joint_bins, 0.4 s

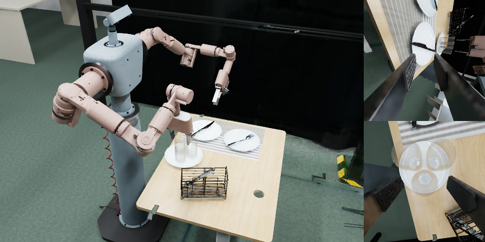R joints -27 87 31 -94 63 103 -3, 346 -47 145, 4 25 -97, 99 -16 0, 82. L joints -113 -41 112 -79 -108 88 1, 402 403 118, -6 -83 -55, -5 -55 83, 30. Camera 784 -1241 1123, -28 78 -56, 94 34 0

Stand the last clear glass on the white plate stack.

131 128 130 127 131 131 130 255 128 128 128 128 128 128 128 95
